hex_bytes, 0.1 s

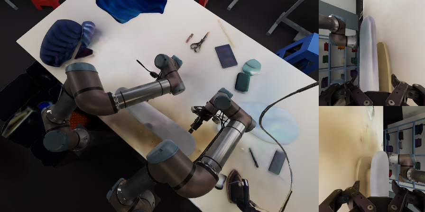R 204 867 28, -56 54 -63, -36 -84 -40, 87. L -65 866 228, -56 54 -63, 36 84 41, 88. Camera 974, 0 98 21, 100 0 0

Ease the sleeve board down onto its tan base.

8008C174E88D7FF7FD01180073E74C77A800801000
